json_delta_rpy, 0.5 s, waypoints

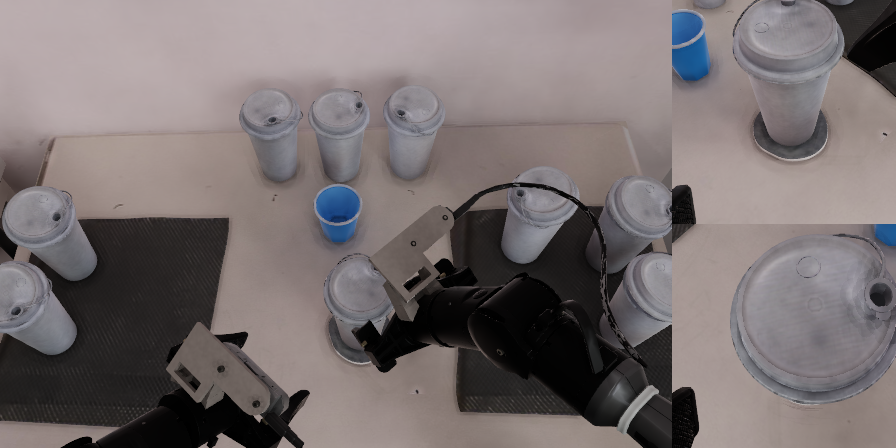R 282 -61 178, 41 41 -81, 66 -75 -5, 92. L 211 79 189, 58 -56 -59, -69 -72 2, 93. Camera -2 -14 848, 52 2 -86, -1 -100 -3

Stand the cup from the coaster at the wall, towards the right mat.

{"right": {"position": {"x": -4.1, "y": -6.4, "z": -10.2}, "rotation": {"roll": -2.8, "pitch": -0.1, "yaw": 1.4}, "grip": 1.00}, "left": {"position": {"x": 0.1, "y": 10.4, "z": 9.3}, "rotation": {"roll": 3.1, "pitch": 2.0, "yaw": 1.0}, "grip": 1.00}}
